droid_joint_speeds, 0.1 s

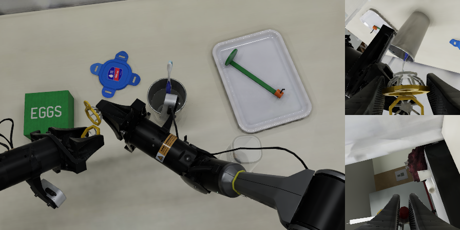R joints 49 113 -56 3 -54 104, 345 115 217, 65 76 2, -22 21 -95, 9. L joints 7 80 -40 -74 57 -102, 293 152 205, 38 -77 -52, 55 64 -54, 43. Camera 90 17 914, 31 -4 -95, -13 -99 0

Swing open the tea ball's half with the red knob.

[0.21, -0.03, -0.03, 0.70, 0.17, 0.15, 0.95, 0.03, -0.01, 0.10, -0.16, 0.00, 0.02, 0.64]
